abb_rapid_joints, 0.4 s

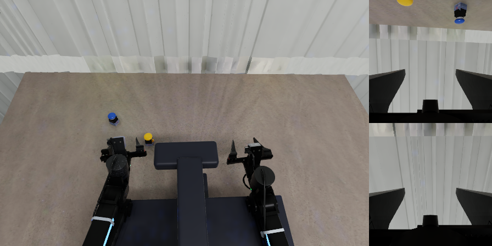R joints 7 1 0 -1 1 2, 242 -221 234, 99 11 -2, -11 99 2, 84. L joints -11 23 10 -2 -12 -5, 261 248 224, 96 7 -26, -8 100 -3, 84. Camera -177 18 1023, 55 -1 -84, -2 -100 -1
T_ROB_R: MoveAbsJ [6.9,1.0,0.0,-0.7,0.9,1.6], vmax, fine, tool0;
T_ROB_R: g_MoveTo 83.8;
T_ROB_L: MoveAbsJ [-10.6,23.2,9.8,-2.5,-12.3,-5.2], vmax, fine, tool0;
T_ROB_L: g_MoveTo 83.8;

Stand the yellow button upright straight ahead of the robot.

T_ROB_L: MoveAbsJ [-15.7,63.6,35.8,-18.4,-14.9,-20.0], vmax, fine, tool0;
